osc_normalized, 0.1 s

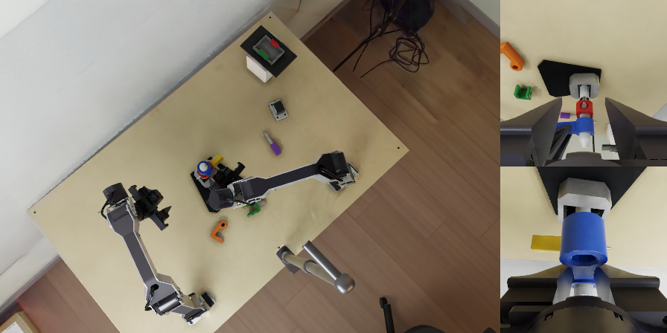R 293 11 155, 70 11 -71, -15 99 -1, 22. L 333 189 180, 0 -50 -87, 100 -1 0, 54. Camera 44 72 1495, 14 -13 -98, -66 -75 0

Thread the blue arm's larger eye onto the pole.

[-0.002, -0.009, -0.009, 0.000, 0.000, 0.000, 0.88, 0.000, 0.000, 0.000, 0.000, 0.000, 0.000, -0.24]
